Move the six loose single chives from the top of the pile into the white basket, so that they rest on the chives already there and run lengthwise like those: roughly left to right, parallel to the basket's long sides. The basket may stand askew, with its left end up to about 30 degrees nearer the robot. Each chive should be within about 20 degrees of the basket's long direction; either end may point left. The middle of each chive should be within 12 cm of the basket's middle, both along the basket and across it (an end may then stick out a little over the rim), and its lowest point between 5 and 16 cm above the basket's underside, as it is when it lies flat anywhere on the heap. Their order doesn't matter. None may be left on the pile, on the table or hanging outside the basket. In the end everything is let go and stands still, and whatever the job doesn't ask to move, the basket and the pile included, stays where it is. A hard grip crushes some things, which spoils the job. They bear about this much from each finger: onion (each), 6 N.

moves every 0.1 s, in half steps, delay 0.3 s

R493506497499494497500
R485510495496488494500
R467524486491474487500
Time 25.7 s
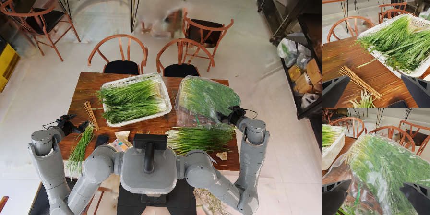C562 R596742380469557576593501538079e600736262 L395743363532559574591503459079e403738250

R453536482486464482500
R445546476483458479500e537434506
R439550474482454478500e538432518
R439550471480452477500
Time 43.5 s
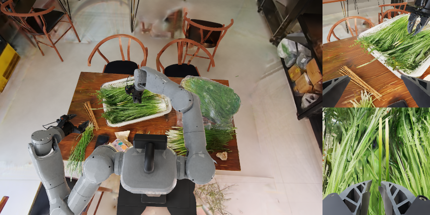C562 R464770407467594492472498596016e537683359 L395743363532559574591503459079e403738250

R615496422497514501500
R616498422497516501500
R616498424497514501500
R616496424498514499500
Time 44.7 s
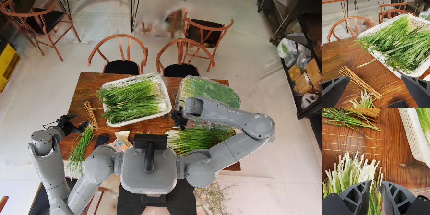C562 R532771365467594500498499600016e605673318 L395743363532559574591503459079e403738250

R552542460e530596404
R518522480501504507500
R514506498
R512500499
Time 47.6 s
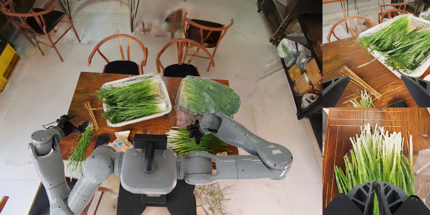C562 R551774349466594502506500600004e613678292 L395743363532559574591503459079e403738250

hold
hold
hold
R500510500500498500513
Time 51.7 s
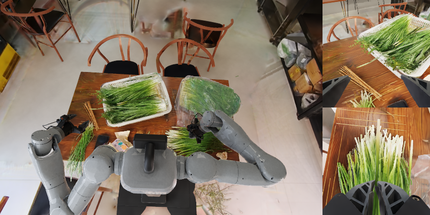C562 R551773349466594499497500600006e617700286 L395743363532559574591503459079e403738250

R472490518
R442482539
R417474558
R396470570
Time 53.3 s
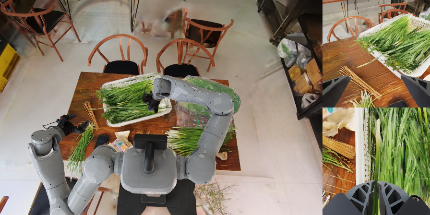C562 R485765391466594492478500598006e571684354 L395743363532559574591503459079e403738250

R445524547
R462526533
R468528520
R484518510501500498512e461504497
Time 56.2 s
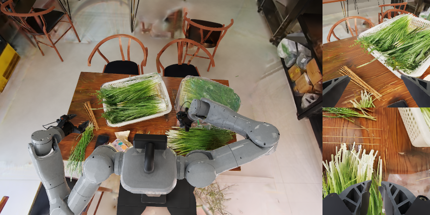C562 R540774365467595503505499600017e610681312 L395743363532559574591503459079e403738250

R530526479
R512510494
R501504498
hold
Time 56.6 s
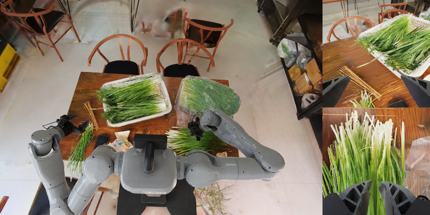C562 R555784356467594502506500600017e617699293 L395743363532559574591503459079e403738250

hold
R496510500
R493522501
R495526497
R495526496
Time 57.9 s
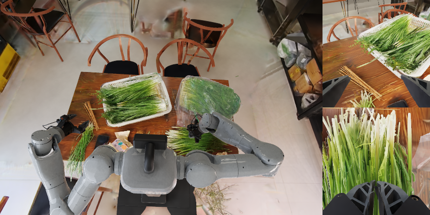C562 R554791356466594502506500600005e616695297 L395743363532559574591503459079e403738250

R498484499
R498468499
R498434504
R497406505
R493414514505502503500
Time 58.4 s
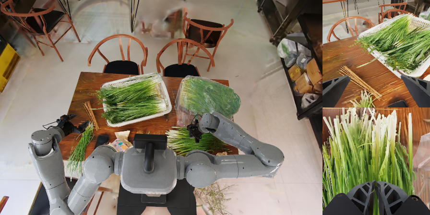C562 R554789355466594501506501600005e616696296 L395743363532559574591503459079e403738250

R495438515506500501500
R498470508
R499490506
hold
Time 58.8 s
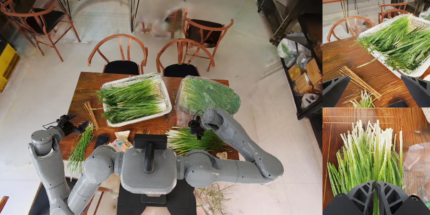C562 R554775355466594501506502600005e617703289 L395743363532559574591503459079e403738250

hold
R487494509
R473490516
R446484530
R422480543
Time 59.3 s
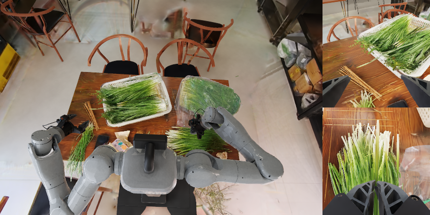C562 R553772356466594502506500600005e616701291 L395743363532559574591503459079e403738250

R411482553501496494500
R396482557
R387488557499490497500
R386492559499482497500
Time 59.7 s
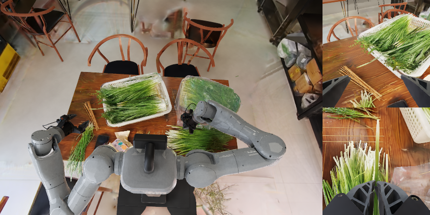C562 R540768364465594503508500600005e611682307 L395743363532559574591503459079e403738250

R385498561498478499500
R381500563500478500500
R381504561500480500500
R381502561500480500500
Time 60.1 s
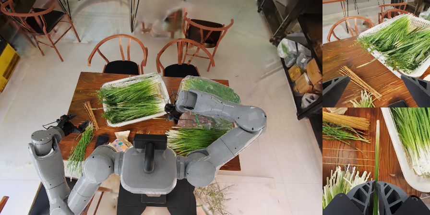C562 R517765376466594500500500600005e595671332 L395743363532559574591503459079e403738250

R381502561500478500500
R380502563500478500500
R388506560500480500500
R394510556502482501500
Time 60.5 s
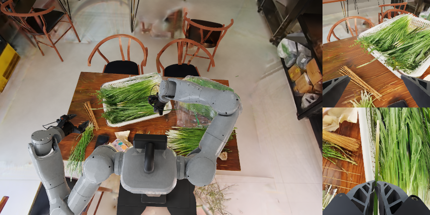C562 R494765388466594495485500599005e572671349 L395743363532559574591503459079e403738250

R416518542502490501500
R434524531
R456524523
R465524517
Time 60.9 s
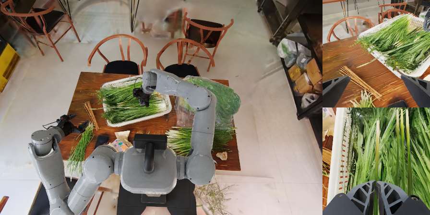C562 R472766400467594491472500596005e549677358 L395743363532559574591503459079e403738250

R482516509498500499513
R495510502498500499513e479496497
R500506500500500500508e488488497
R505502504
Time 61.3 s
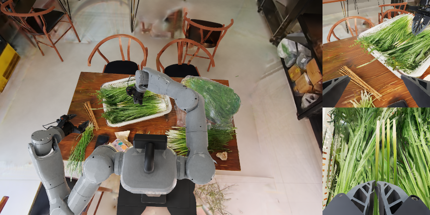C562 R464770404467594490471500596007e539683359 L395743363532559574591503459079e403738250

hold
hold
hold
R515492492
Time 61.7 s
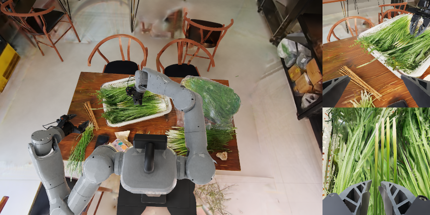C562 R463771405467594490471500596017e537683359 L395743363532559574591503459079e403738250

R529484485
R571476472500506500500
R601472459500510500500
R622478447500514500500
R629490442500518500500
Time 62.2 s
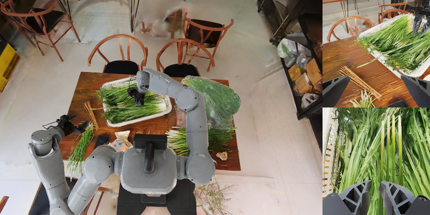C562 R470769401467594490472500596017e546678357 L395743363532559574591503459079e403738250

R636498438500520500500
R633498439500520500500
R633498439500520500500
R632496441499520502500
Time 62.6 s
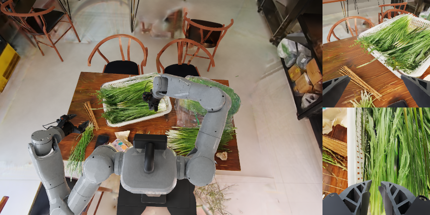C562 R495767390466594495484500599017e570669349 L395743363532559574591503459079e403738250

R629508442499520502500
R627518443500520500500
R623538441500512500500
R615552444e580562401
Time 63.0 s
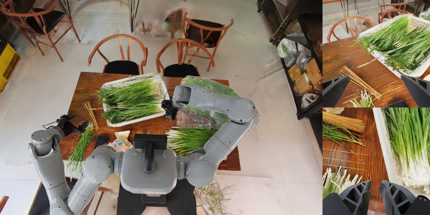C562 R519767380466594499496500600017e591668334 L395743363532559574591503459079e403738250

R607562447e566572407
R596564451498504504500
R568546464
R542528478
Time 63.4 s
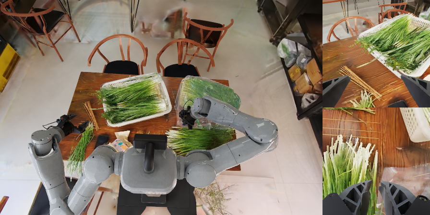C562 R544776369467594502501499600017e608676315 L395743363532559574591503459079e403738250

R520510494
R507504499
hold
hold
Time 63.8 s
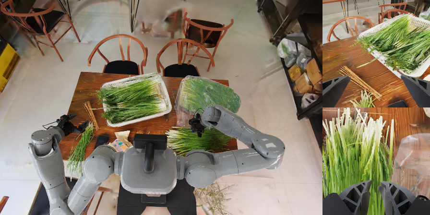C562 R557784362466594501502500600017e614685303 L395743363532559574591503459079e403738250

hold
R496512500
R491522500
R488526497
R490524498
R492520498
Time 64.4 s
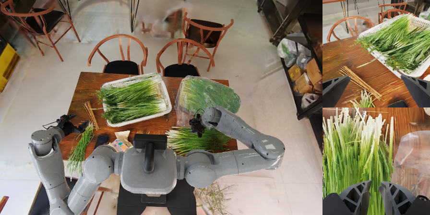C562 R556786362466594502503499600017e614686303 L395743363532559574591503459079e403738250

R494518499
R496510500498500499490
R498504499498500499490
R499500502500500500495
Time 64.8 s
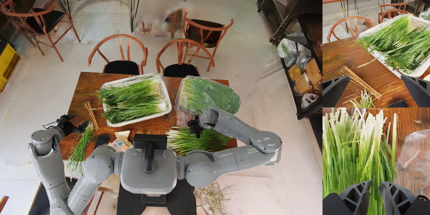C562 R555790362466594502503499600017e613685307 L395743363532559574591503459079e403738250

hold
hold
hold
R499484502
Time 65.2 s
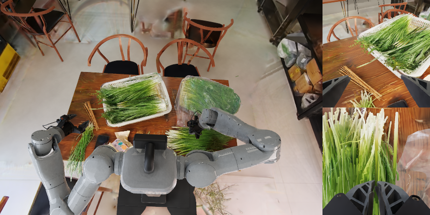C562 R555791362466594501503500600006e613685308 L395743363532559574591503459079e403738250

R499466502
R499432502
R499408502
R497418507
R496442509
R498472504
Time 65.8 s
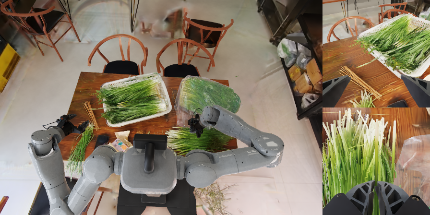C562 R555782361466594499503502600006e614685304 L395743363532559574591503459079e403738250

R499490502e503512493
Re503512495
R496500498
hold
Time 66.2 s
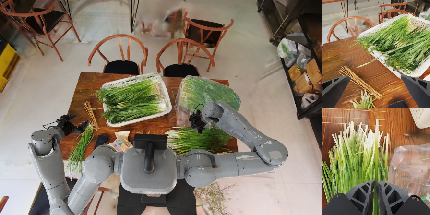C562 R555772363466594501503500600006e615685299 L395743363532559574591503459079e403738250

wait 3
R484496506
R467492513
R434484528
R403478541
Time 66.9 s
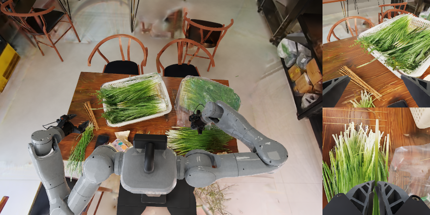C562 R554772363466594501503500600006e614685300 L395743363532559574591503459079e403738250

R386480550499494497500
R379482554501494498500
R374490555501486498500
R371494556501480498500
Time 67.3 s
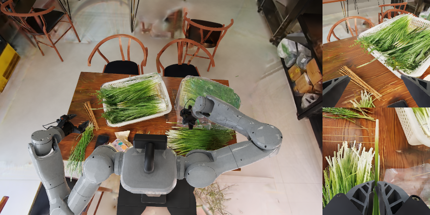C562 R535767371465594501504500600006e605674317 L395743363532559574591503459079e403738250

R368500559501478498500
R366502558500478500500e388514595
R367504557500478500500e385526583
R365504556500478500500
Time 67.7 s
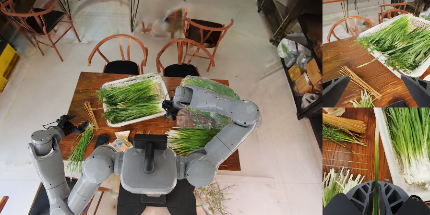C562 R510765383466594498493499600006e586669339 L395743363532559574591503459079e403738250

R371504554500478500500
R377506555500480500500
R402514544502488501500
R420522533502494501500
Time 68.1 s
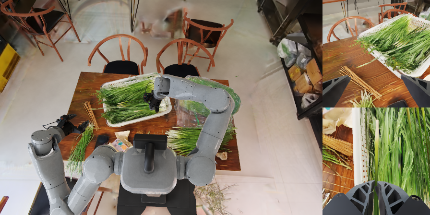C562 R487765392467594493479500598006e565673353 L395743363532559574591503459079e403738250

R448524522
R458524518
R478516509500498500512
R492510503500498500512e479494497
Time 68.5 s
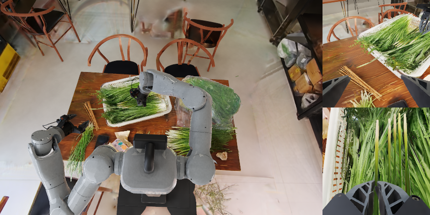C562 R468768401467594491472500596006e545679359 L395743363532559574591503459079e403738250

R500504500500500500507e488488497
R504500506
hold
hold
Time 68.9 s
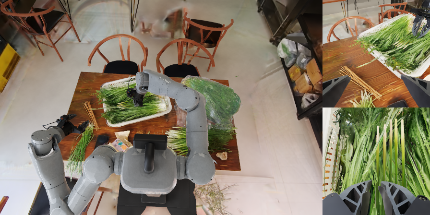C562 R465771401467594489471500596016e540682359 L395743363532559574591503459079e403738250

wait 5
R514492493
R527486489
R566478478500506500500
R593474467500510500500
R617482458500518500500
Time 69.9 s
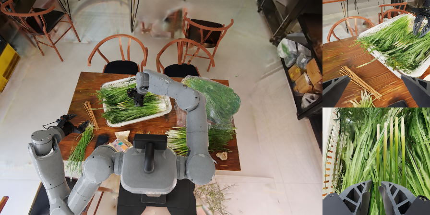C562 R466770401467594490471500596017e542679358 L395743363532559574591503459079e403738250

R626492453500522500500
R630498449498524499500
R628498450499524502500
R626498449499524502500
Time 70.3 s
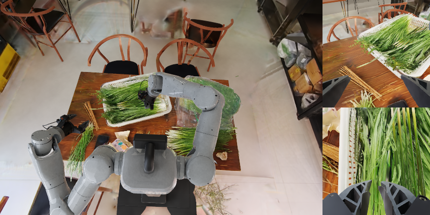C562 R485767395466594494480499598017e561672353 L395743363532559574591503459079e403738250

R628500450500526500500
R625512451500522500500
R622524452500518500500
R615542453499512502500
